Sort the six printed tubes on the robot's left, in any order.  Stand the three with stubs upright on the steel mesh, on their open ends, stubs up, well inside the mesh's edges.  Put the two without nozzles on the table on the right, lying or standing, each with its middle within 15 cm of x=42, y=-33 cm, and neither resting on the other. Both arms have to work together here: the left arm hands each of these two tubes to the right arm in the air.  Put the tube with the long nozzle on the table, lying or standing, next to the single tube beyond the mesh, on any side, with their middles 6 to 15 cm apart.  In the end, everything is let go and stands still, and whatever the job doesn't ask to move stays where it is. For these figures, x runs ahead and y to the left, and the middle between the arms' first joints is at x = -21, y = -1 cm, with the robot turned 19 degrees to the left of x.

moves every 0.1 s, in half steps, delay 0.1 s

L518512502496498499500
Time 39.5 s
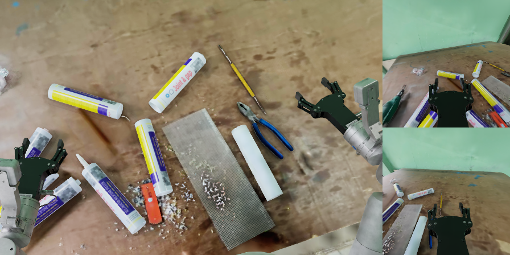C569 R569710362452527583587501550071e589735240 L414707326503525597600501496071e443733203

L536524505492498498500
L564542508479494493500
L578556509468490488500
L576538510474494489500
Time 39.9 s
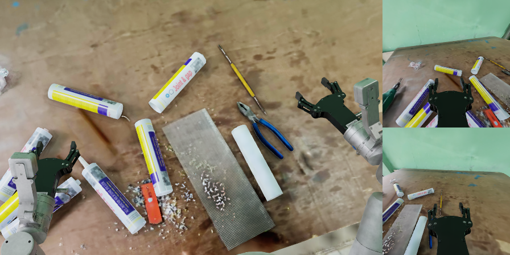C569 R569710362452527583587501550071e589735240 L421714326500536593600497501071e446734205

L557524510481496493500
L539516508486496497500
L534514504489496495500
L529520501484496496500e397464483
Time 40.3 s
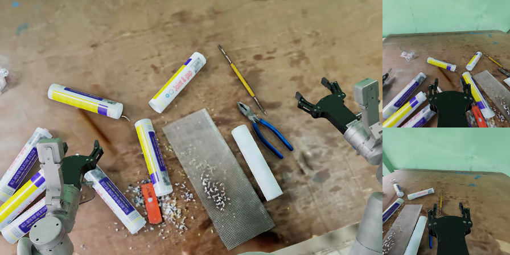C569 R569710362452527583587501550071e589735240 L432719328498547588599492506071e447735209

L529528499480496499500e414468499
L537532501480496499500e437476520
L540530504480496497500
L542528506481494495500
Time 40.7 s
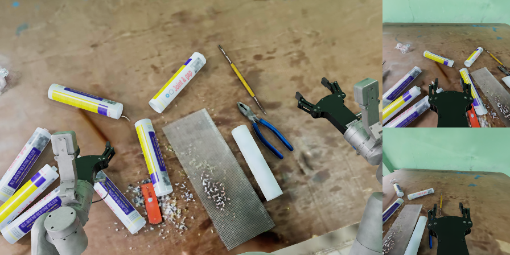C569 R569710362452527583587501550071e589735240 L438725328497557582599490511071e434730210

L543526509481494495500
L547528510481496493500e510504552
L547526510483494494500e515504549
L546526507483494494500
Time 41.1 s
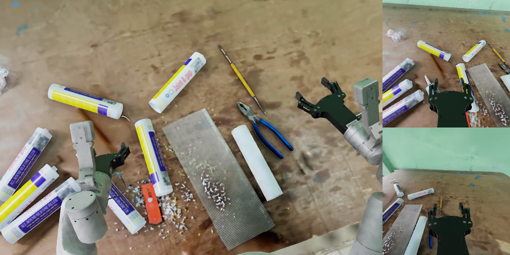C569 R569710362452527583587501550071e589735240 L446731329495569572598488518071e432729220

L548526508483496494500
L526530504479494501500e337352569
L525528506479494501500e392360580
L534530511477492501500
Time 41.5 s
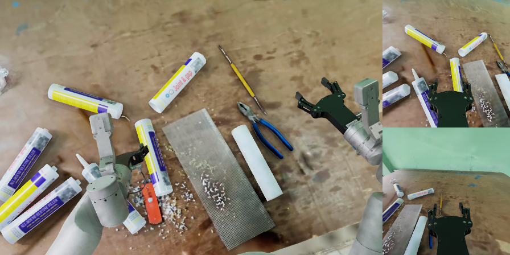C569 R569710362452527583587501550071e589735240 L457738330498579561596484524071e413712231

L550534512476492496500
L544528513484494498500
L542524512492498500500e515470557
L528518505e511484531
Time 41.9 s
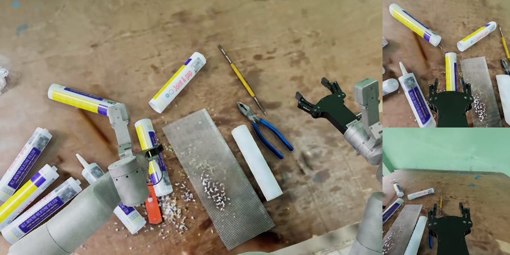C569 R569710362452527583587501550071e589735240 L466745331497587550594485531071e408696247

L509504504
hold
hold
hold
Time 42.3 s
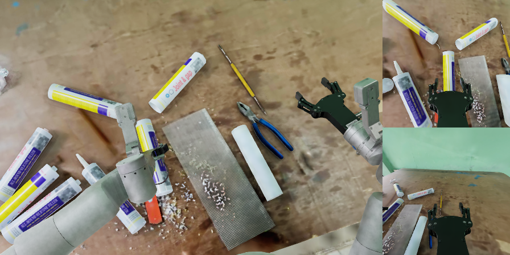C569 R569710362452527583587501550071e589735240 L469746332497587549594486531071e409694251

hold
L504516501
L506534501
L506548499
L506552499e504494509
L506544499e501486513
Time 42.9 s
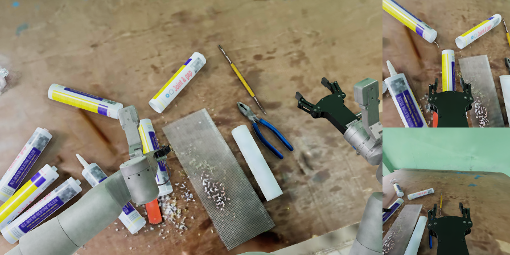C569 R569710362452527583587501550071e589735240 L470753332498587549594485531071e410696251

L500530502
L501520502500498502490
L502516500500498500490
L502510499500500500481e499490506
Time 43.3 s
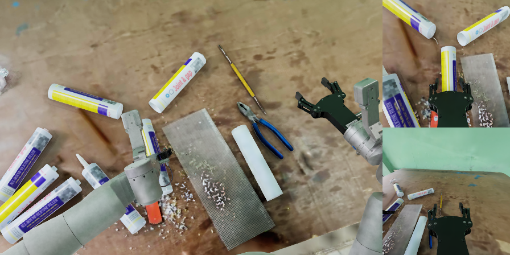C569 R569710362452527583587501550071e589735240 L471758333497587548594486532065e410694253

L499506498500500500481e497488505
L495498503500500502481
L496500501500500500481
L498500500500500500481
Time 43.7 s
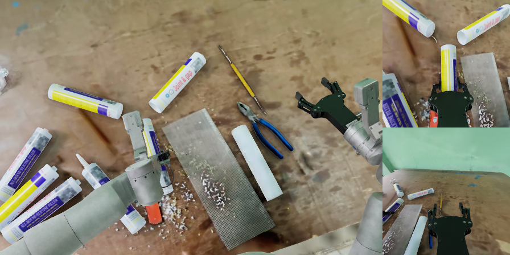C569 R569710362452527583587501550071e589735240 L471759333497587548594485532046e410693253

L498500500500500500490
L496500499500500502490
L498500500500500502490
hold
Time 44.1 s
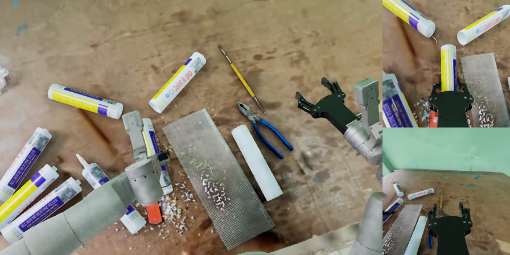C569 R569710362452527583587501550071e589735240 L471759333497588548594486532046e410693253

hold
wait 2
R480498505495498503500 L496480499
R462494513490496506500 L494462499
R433488523482490514500 L495420503505500497490
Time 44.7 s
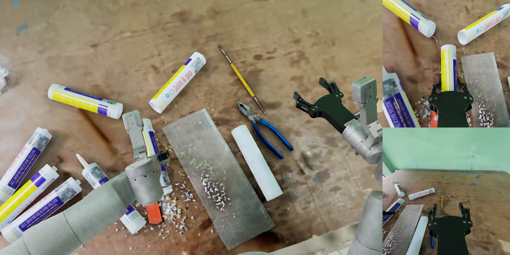C569 R567710362450529582586504551071e589735243 L471757332497588548594486532046e410692253

R417484529472486522500 L495390503507502496490
R425480527477488519500 L521378524521504489490e482454500
R443478523484490515500 L546384540533506483490e490466506
R454486518485492513500 L574412551533506481490
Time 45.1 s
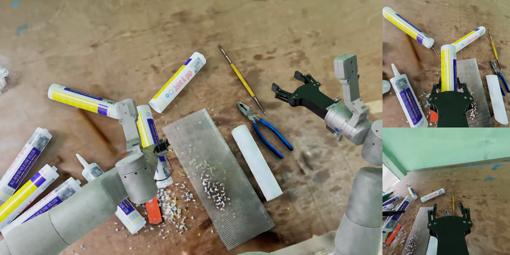C569 R552708366440535572580523555071e588734256 L473737335503583556593478528046e407686254

R461490517485494509500 L592436560533506481490
R463500518478494505500e608450537 L610462562534508480490
R453504517475492508500e581450549 L610478562532508479490
R437500523470488513500e551450568 L611492560530508481490
